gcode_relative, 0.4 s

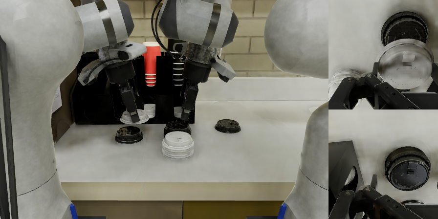R 433 -36 66, 2 24 -97, -100 9 0, 87. L 406 111 74, 6 -23 -97, 98 20 2, 77. Camera -322 14 352, 94 1 -34, 1 -100 -1

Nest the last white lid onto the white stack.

T1 G91 G1 X15.6 Y-45.6 Z0.2 A0.0 B0.0 C0.0 S87.6
T2 G91 G1 X-23.3 Y-41.4 Z7.9 A0.1 B-0.1 C-5.7 S37.6
